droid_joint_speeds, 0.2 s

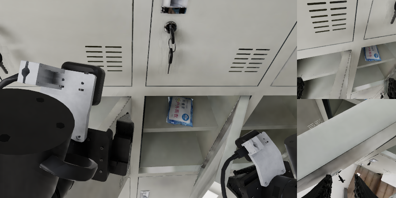R joints 26 49 42 -43 1 0, 229 -171 368, 58 26 -77, 42 -91 0, 27. L joints -50 59 60 -27 -31 -16, 277 85 518, 89 -26 -38, -27 -96 1, 93. Camera 77 36 767, 68 -10 -73, -7 -100 7

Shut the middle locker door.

[0.15, 0.24, -0.04, 0.39, 0.20, 0.15, 0.71, 0.27, -0.21, -0.03, -0.13, 0.17, 0.09, 0.00]
